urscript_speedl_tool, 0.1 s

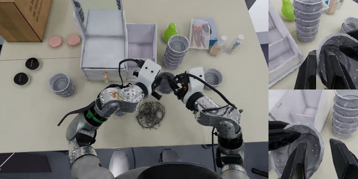R 132 553 257, -40 43 81, 92 18 36, 29. L 83 555 266, 60 48 65, 77 -10 -63, 10. Camera 694, 0 93 37, 100 0 0

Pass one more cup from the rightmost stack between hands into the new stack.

speedl(in_tool([0.000, 0.000, 0.000, 0.00, 0.00, 0.00]), a=5) # right
rq_move(158) # right
speedl(in_tool([0.000, 0.000, 0.000, 0.00, 0.00, 0.00]), a=5) # left
rq_move(255) # left
